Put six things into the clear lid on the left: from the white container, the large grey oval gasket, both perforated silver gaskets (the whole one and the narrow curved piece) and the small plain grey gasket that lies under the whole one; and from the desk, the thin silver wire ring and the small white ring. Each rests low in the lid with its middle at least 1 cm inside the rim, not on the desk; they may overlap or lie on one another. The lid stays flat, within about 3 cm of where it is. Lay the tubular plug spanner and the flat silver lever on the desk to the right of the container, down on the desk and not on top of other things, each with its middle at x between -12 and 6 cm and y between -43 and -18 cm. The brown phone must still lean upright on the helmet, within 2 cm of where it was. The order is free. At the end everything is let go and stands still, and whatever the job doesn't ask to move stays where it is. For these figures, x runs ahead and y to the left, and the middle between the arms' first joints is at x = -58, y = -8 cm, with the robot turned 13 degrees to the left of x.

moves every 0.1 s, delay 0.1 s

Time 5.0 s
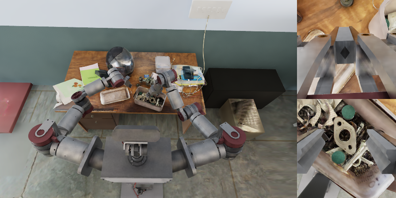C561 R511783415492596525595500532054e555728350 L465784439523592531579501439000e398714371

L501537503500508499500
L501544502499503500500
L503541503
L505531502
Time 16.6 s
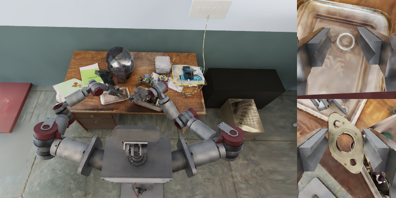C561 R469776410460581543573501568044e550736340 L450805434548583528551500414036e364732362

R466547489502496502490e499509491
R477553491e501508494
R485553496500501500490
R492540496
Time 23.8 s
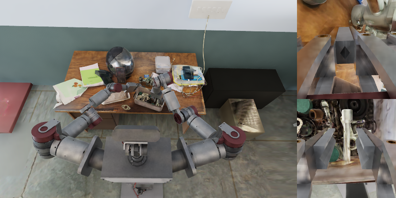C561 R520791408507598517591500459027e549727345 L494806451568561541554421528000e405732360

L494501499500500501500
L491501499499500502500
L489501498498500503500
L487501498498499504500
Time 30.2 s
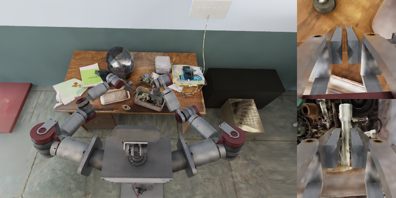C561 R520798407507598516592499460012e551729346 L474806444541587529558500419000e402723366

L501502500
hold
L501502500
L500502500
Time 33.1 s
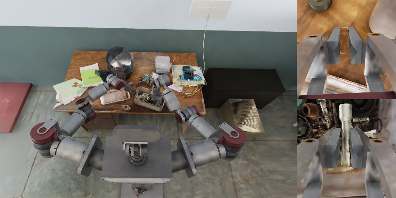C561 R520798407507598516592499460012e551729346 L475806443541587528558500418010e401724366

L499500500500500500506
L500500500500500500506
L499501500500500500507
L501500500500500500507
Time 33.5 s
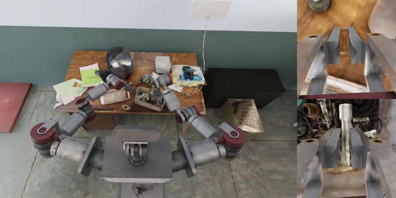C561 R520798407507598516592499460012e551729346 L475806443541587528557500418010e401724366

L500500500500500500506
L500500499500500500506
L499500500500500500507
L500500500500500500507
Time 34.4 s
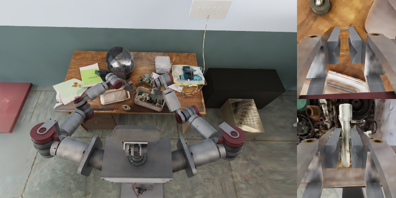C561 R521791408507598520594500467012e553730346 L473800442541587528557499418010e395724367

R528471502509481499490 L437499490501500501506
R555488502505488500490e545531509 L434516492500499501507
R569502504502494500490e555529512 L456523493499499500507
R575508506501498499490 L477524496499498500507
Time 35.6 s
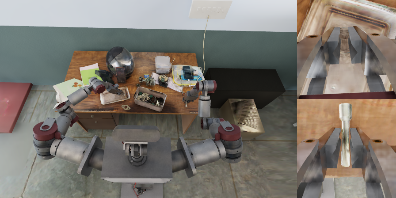C561 R583803408501598518600500493012e596752343 L447805438541587529558500418010e369732363

R504513499498501500514 L500500500500500500507
R501504500500500500514e506501499 L500500500500500500507
R500500500500500500511 L500500500500500500506
L500500500500500500506
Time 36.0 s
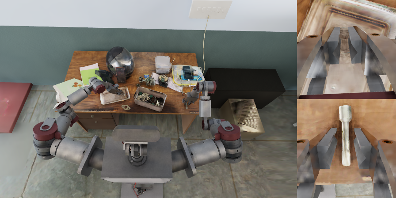C561 R584806409501598517600500492024e597752342 L447805438541587529558500418010e369732363

L500500500500500500507
L500500500500500500507
L500500500500500500506
L500500500500500500507
L500500500500500500507
L500500500500500500506
L500500500500500500507
L500500500500500500496
hold
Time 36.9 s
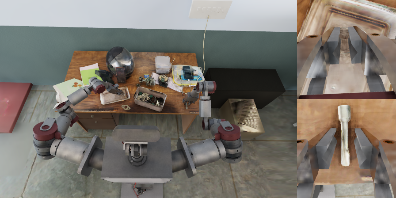C561 R584806409501599517600500492024e598752342 L447805438541587529558500418009e369732363

hold
hold
hold
hold
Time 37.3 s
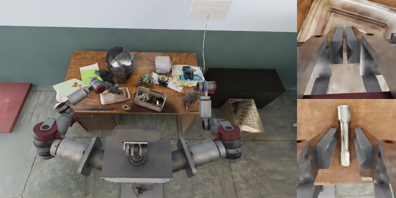C561 R584806409501599517600500492024e598752342 L447805438541587529558500418004e369732363

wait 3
R499489500501500500500 L500491498
R498478501502499500500 L501482496
R487460503508496500527 L507481482498506505540
R477446505513493500527 L512483468496512510540
R455461507511491501516 L514489465495518514539
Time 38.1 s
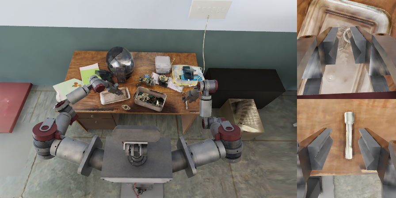C561 R579790409501596527600500497048e594750345 L448799430536590523551501414035e372727366

R437480508507491501500 L514495466494522517520
R428488508505491501500 L516497465493522518508
R426492508504490501500 L518497464493522518500
R426493507504490501500e464486504 L518509463495517513500
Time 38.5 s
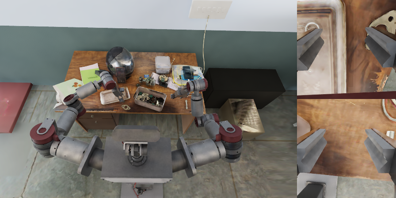C561 R556785413496594534600501509050e583747347 L451799417518598507523502403054e386720370

R426493507504491501500 L519522463497511509500
R426492508504490501500 L511524474498506505500
R426491507504490501500 L505520487
R426495506503491500500 L502511494
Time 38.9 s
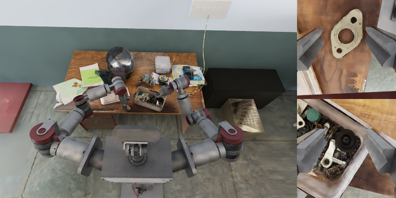C561 R525783417490592538597501522050e568741348 L457806404507600501508500400054e398720368

R427496507503492500500 L500503498
R451520503498500500500
R474542501495508499500
R490540499495507498500
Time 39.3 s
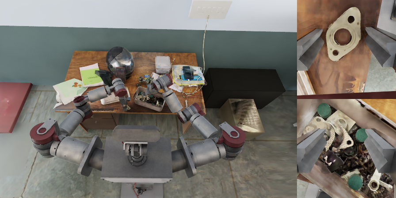C561 R502788421489592538597501525050e555731348 L457808403507600500508500400054e398721368

R497527498497503498500
R499513500
R499504499
hold
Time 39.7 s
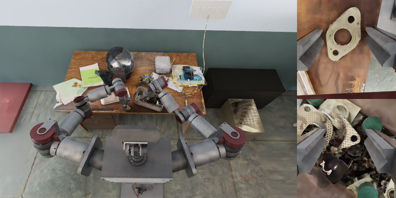C561 R500798421493594535598500520050e551729347 L457808403507600500508500400054e398721368

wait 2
L500501500
L500502501500500499500
hold
L500502500
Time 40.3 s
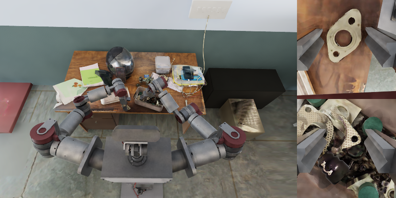C561 R500798421493593535598500520050e551729347 L457808403507600501508500400054e398721368

L500502500
L500502500
L500502499
L500502499
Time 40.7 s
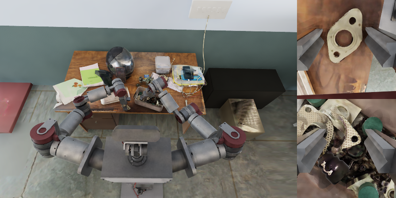C561 R500798421493593535598500520050e551729347 L457809403507600501508500400054e398722368

L500503500
L500503500
L500502500
L500502500
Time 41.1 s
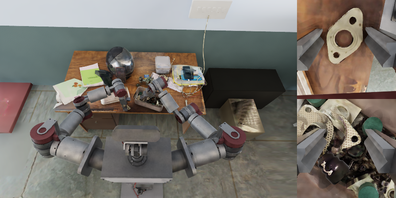C561 R500798421493593535598500520050e551729347 L457809403508600501509500400054e398722367

L500502500
L500502500
L500503500
L500503500
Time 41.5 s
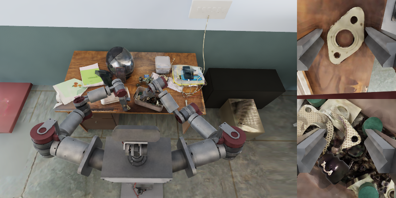C561 R500798421493593535598500520050e551729347 L457810403507600501509500400055e398722367

L500500500
hold
L500500500
L500499499
hold
L499500500500500500490
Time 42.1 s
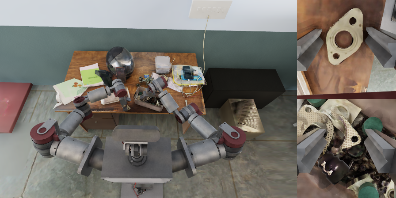C561 R500798421493593535598500520050e551729347 L458810403508600501508500400056e398722367

L500499500500500500490
L500500500500500500485
L500500500500499500489
L500499500500500500490
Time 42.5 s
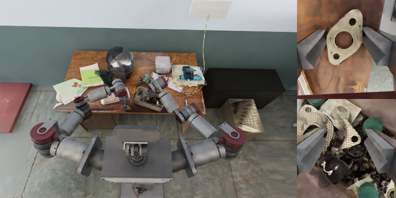C561 R500798421493593535598500520050e551729347 L458809403508600501508500400048e398722367

L499500500500500500490
L499500500500500500490
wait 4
R500501500499501500500
R500502500498501500500
hold
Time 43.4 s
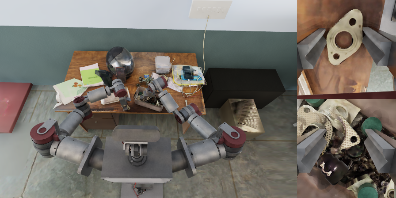C561 R500799421493594534598500520050e550728346 L458809403508600501508500400048e398722367

R500502500
R500503500
R500502500
R500502500
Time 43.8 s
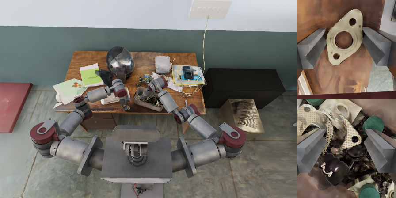C561 R500799421493594533598500519050e549727346 L458809403508600501508500400048e398722367

R501502500
R501502500
R500503499
R500503500
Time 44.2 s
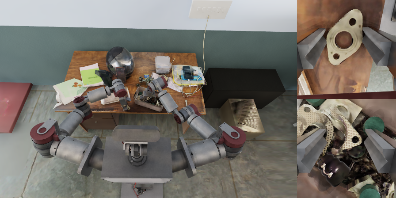C561 R500799421493594534598500520050e549727346 L458809403508600501508500400048e398722367

R501503500
R501502500
R500502500
R500502500
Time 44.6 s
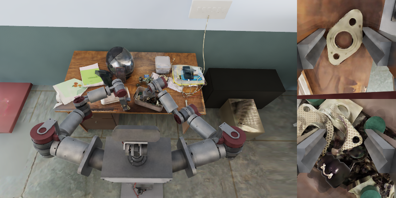C561 R500800421493594534598500520050e549727345 L458809403508600501508500400048e398722367

R501502500
R501503500
R500503500
R500503500
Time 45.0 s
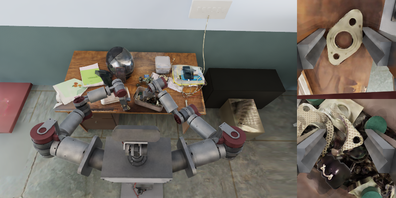C561 R500801421493594534598500520050e549728345 L458809403508600501508500400048e398722367

R500502500
R500500500
hold
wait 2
R500500500500500500489
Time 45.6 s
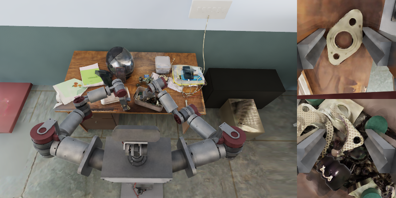C561 R500801421493594534598500520050e549727345 L458809403508600501508500400048e398722367

R500499500500500500489
R500499500500500500483
R500500499500500500488
R500501499500500500490
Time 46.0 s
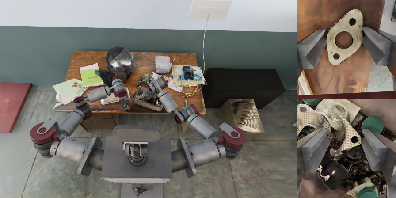C561 R500801422493594534598500519041e549727345 L458809403508600501508500400048e398722367

R500501499500500500490
R500500499500500500490
hold
hold
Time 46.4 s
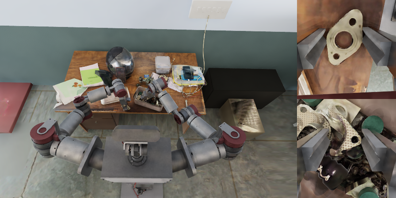C561 R500801422493594535598500519041e549728345 L458809403508600501508500400048e398722368

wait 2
R499491500 L498489501
R499481500500499500490 L496479502
R499463500504495501490 L484477512500490500490
R499448500507492503490 L471478519500481500490
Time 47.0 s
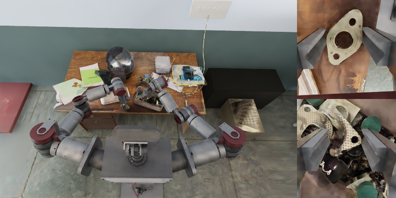C561 R500795421492593535598500522041e549728345 L456805404507600501511500401048e396721369

R485447492509488504490 L467487521500475500490
R473455482509484504490e503509497 L468497521500470500490
R456473474508482504490e500508494 L468500519500468500490
R448492468506482503490 L468500519500468501490
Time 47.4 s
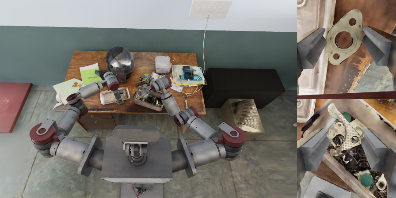C561 R489774416478587545590500544041e549732341 L442800414507600504555499417048e387719371

R449511467503485503490 L468500519500469501490
R451523469502488502490 L469500518500469500490
R466538477501495501490 L465507520500474500490
R479549485 L462514523500480500490
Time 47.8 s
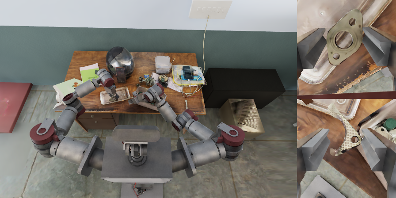C561 R470780405468584544581501558041e547735337 L430801421504600506584500445048e383719371

R486553489499502499490 L473517516500489500490
R490552492498503498490e501499505 L484517508
R495537496 L493510503500500500514
R497522500500501499490 L498503501500500500511
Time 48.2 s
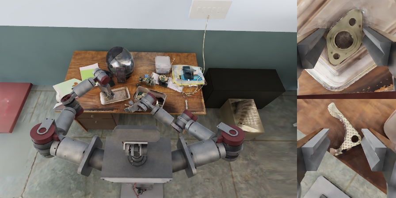C561 R464802400470585543583501556041e548739335 L420807428503600506591500458049e380720370

R499511500500501500514 L500500501500500500508
R500502501500500500511
R500499501500500500508
hold
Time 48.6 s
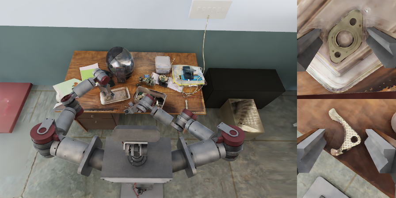C561 R464807400471585543583501556051e548738336 L419807428503600506591500458058e380721370

hold
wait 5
R500491501
R501482501
R503465504501498501500 L502491499
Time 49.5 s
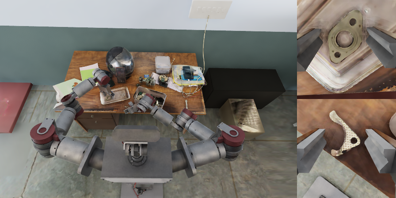C561 R464804400471585543583500556051e548738337 L419807428503600506591500458058e380720370

R505452507502496501500 L503483498
R512447517503491501470 L520481490500500500515
R519447525503486502471 L536482482500500500515
R532467539501481502481 L550489475500501500510
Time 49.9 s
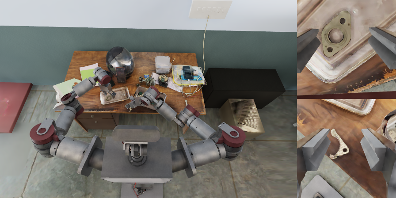C561 R467785404465584542576499566032e553735344 L425801425503600506591500459067e382719371

R541487549500477501500 L556497473
R540508547499477500500e533492524 L558501471
R534523539499477500500e515489513 L557502470
R519537521498483500500 L549514474
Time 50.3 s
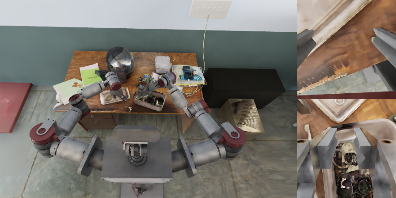C561 R482781421452584527545498589022e566731355 L447800413503600506591500459072e394720369

R505545505498488500500 L541526479
R500535501499492500500 L525525486
R499522500499497500500 L512520492
R499511499 L504511497
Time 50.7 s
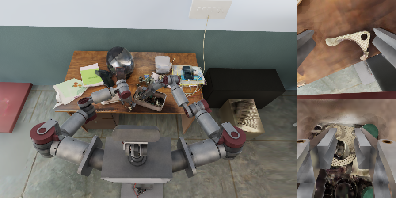C561 R485798424449584516529500596022e566729356 L461808405503600506591500458072e405722365

R499502499 L501503499
hold
hold
hold
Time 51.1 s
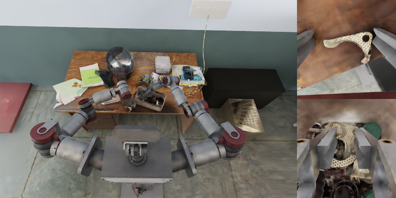C561 R485799424449584516529500596022e565729355 L461810405503600506591500458072e405723365

R499501500
R499502500
hold
R499501500
R498502500
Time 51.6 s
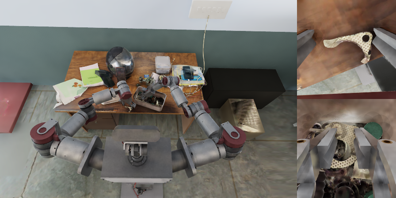C561 R485800424449584516529500596022e564728355 L461810405503600506591500458072e405723365

R498501500
R499501500
R500502500
R500502500
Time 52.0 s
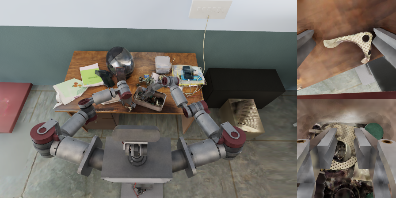C561 R484800424449584516529500596022e564728355 L461810405503600506591500458072e405723365

R500503500
R499503500
R500502500
R500502500
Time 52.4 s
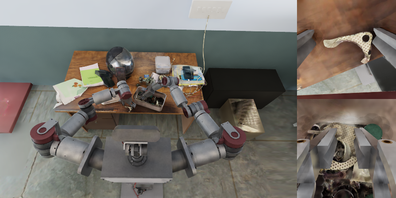C561 R484800424449584516529500596022e564728355 L461810405503600506591500458072e405723365

R500503500
R500500500
R500500500
hold
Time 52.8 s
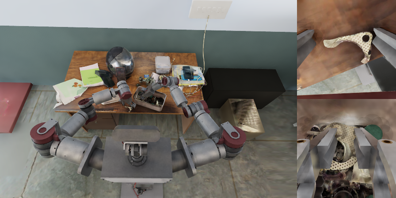C561 R484800424448584516529500596022e563728355 L461810405503600506591500458072e405723365

hold
R501501500499504499500
R502501500499509498500
R503501499498513495500
R504502498497515493500
R504501499498515493500
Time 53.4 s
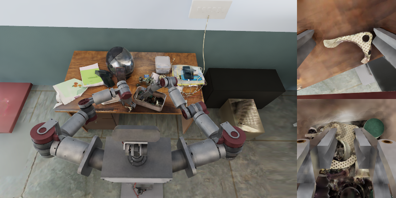C561 R485800425455587521545501589022e561729353 L461810405503600506591500458072e405723365

R503501499498516495500
R504501499498516496500
R504501498498515496500
R504500497498515497500
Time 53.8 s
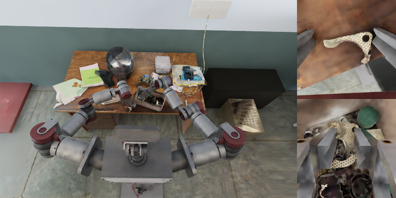C561 R487801425468590528566500575022e556728351 L461810405503600506591500458072e405723365

R503500497498516498500
R504501498499516499500
R504501497499516499500
R504501497500516499500
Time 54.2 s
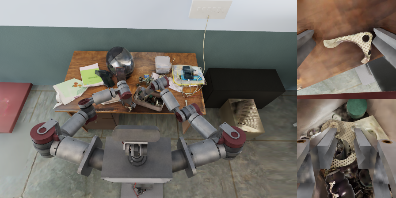C561 R490801424478592533583500556022e551727347 L461810405503600506591500458072e405723365

R504500497500516499500
R505501498501516500500
R504500497502515501500
R505501496503515501500
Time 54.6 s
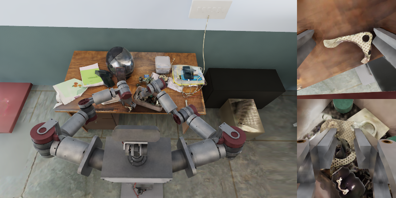C561 R492801424486591538595501532022e548727344 L461810405503600506591500458072e405723365

R504501497504515500500
R502501498502509500500
R502500498503507500500
R504500498504511500500
